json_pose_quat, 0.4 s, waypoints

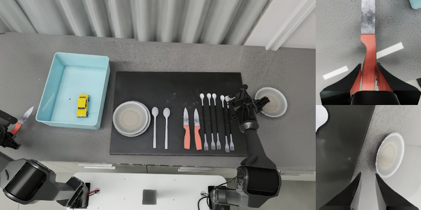R 345 -422 62, 26 -52 -81, 32 -74 59, 24. L 194 555 62, 24 10 -97, -43 -88 -20, 24. Camera 0 -1 921, 38 -2 -93, 3 -100 3
{"right": {"position": [0.345, -0.422, 0.062], "rotation": [0.299, 0.930, 0.197, 0.079], "gripper": 0.024}, "left": {"position": [0.194, 0.555, 0.062], "rotation": [0.077, -0.964, 0.233, -0.104], "gripper": 0.024}}

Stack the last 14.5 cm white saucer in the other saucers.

{"right": {"position": [0.353, -0.436, 0.070], "rotation": [0.329, 0.917, 0.211, 0.079], "gripper": 0.025}, "left": {"rotation": [0.077, -0.964, 0.232, -0.105], "gripper": 0.000}}
